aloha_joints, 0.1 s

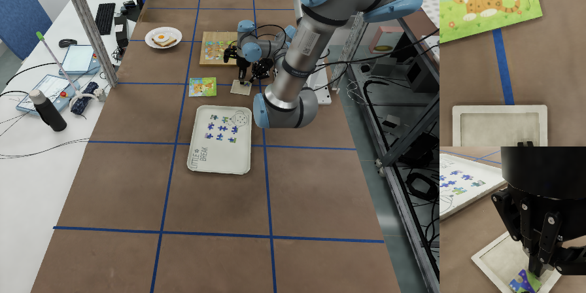R joints -5 -66 89 -36 46 46, 247 -23 18, 64 42 -64, 55 -84 0, 0. L joints -16 -137 -86 -92 -100 -69, 298 -12 17, 0 0 -100, -19 -98 0, 7. Camera 375 1115 984, 3 -59 -81, -100 -3 -1
[-0.276, -2.390, -1.494, -1.608, -1.753, -1.203, 0.08, -0.086, -1.145, 1.551, -0.631, 0.797, 0.798, 0.00]

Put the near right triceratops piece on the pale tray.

[-0.292, -2.383, -1.516, -1.591, -1.765, -1.190, 0.00, -0.086, -1.148, 1.551, -0.634, 0.800, 0.798, 0.00]
